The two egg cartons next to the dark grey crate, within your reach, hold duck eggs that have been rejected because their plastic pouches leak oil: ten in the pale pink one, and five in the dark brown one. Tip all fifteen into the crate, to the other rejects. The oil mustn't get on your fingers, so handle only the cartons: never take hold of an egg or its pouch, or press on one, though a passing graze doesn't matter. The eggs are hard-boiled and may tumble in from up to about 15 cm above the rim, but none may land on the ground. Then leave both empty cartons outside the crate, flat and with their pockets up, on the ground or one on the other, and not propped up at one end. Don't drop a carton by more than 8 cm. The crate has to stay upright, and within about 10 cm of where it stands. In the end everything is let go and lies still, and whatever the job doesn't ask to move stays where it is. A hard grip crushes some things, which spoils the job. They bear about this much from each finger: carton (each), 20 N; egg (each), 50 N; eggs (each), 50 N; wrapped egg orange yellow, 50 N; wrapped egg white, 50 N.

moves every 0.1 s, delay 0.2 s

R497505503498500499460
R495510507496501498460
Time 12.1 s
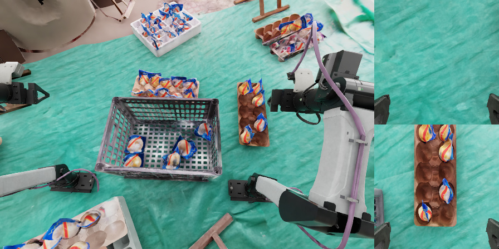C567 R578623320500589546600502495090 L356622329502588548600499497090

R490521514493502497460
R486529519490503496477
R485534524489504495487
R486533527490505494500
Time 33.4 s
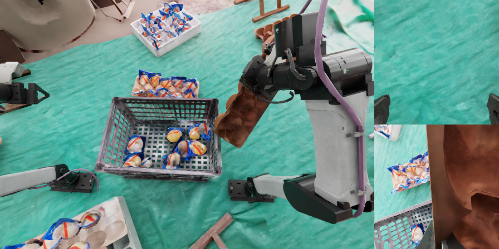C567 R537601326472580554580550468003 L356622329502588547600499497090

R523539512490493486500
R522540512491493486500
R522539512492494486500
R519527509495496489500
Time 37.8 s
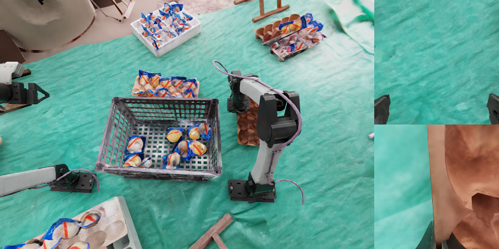C567 R560692344519598497598480491003 L356622329502588547600499497090

R507501498499500497500
R505500498
R504500498
R503500498
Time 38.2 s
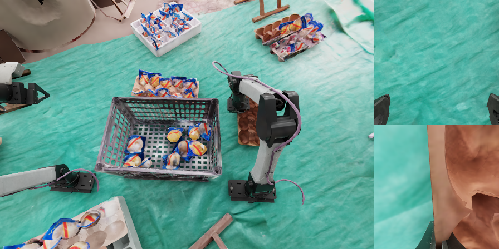C567 R560693344521598496597478491003 L356622329502588547600499497090

R502500499
hold
hold
hold
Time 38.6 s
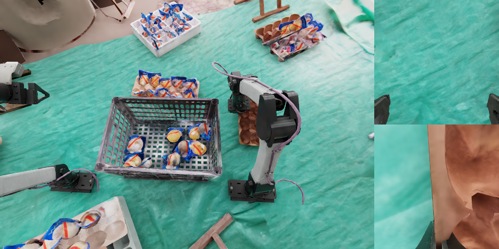C567 R562693344524597496597476492003 L356622329502588547600499497090

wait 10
R499500500500500500517
R499499500500500500517
R500499500500500500510
hold
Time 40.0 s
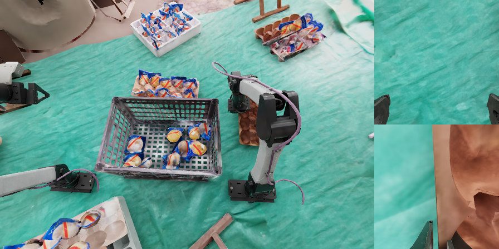C567 R561693344523597496597476492014 L356622329502588547600499497090

hold
hold
R499495501 L505504505499500499460
R498491501 L510508510498501498460
R496480501 L519514519497501497465
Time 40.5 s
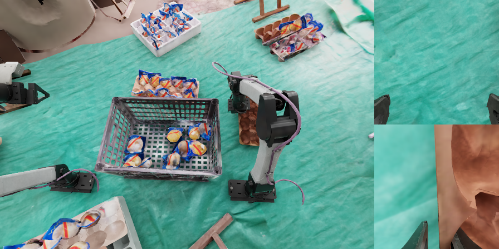C567 R561693344523597496597477492019 L356622329502588547600499497080

R494471501 L523519527496501496485
R494471500 L520517525497500497492
R488468503501501503500 L519518527497499497500
R483466504501501506500 L521518528497499497500
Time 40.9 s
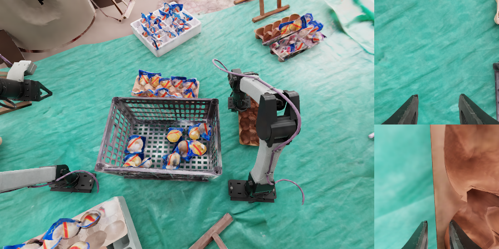C567 R561689345523597496597477492019 L363626334507590543600496493037

R478461508502501508500 L525520531497499496500
R482469504502501507500 L518514525498499497500
R480479504501501509517 L518511527500498497500
R478486504500501512517 L521509529500499496500
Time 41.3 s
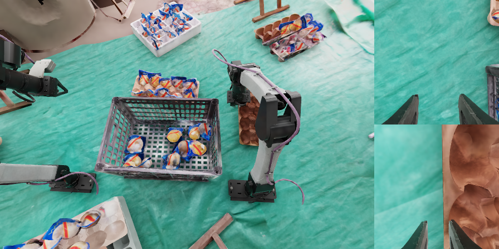C567 R558682348519598497598481491019 L369632341510592538599492491036

R474486511502501515508 L527512534499500496500
R478491510501501512500 L521510528500500496500
R478496510500501513500 L522511526499499495500
R476497511500502514500 L524510527499500495500
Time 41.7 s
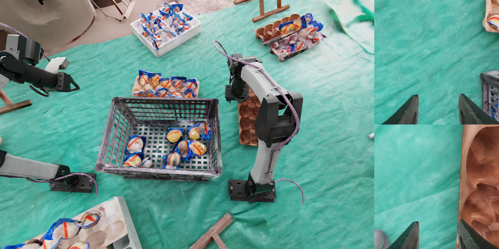C567 R552676351509600499599491490036 L376638348513593534599490491036

R473495514501502516500 L530513532498501494500
R479494512501502513500 L525512526498501495500
R478493512501502514500 L524513525498500495500
R477493513501502515500 L525512526498500494500
